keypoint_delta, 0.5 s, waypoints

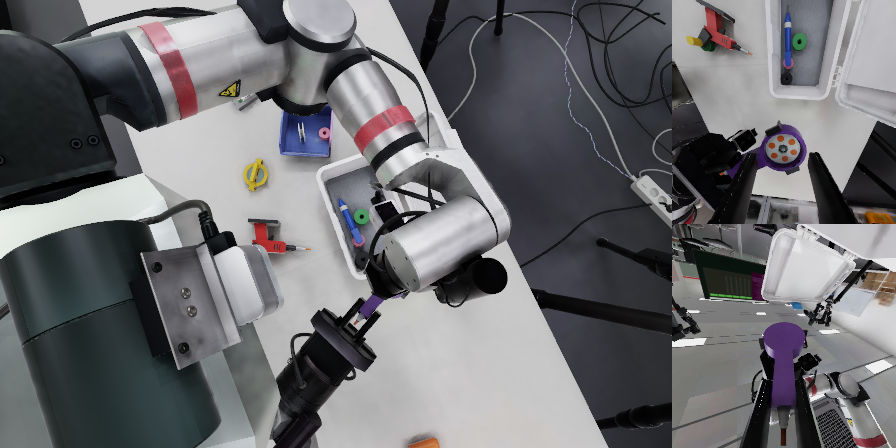R 49 658 -42, 62 -20 75, -74 16 66, 20. L 99 645 14, -8 99 -14, 93 13 36, 53. Camera 918, 0 99 15, 100 0 0

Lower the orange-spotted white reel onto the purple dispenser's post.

R500500500485503513515497487 L501480505495500499504501502
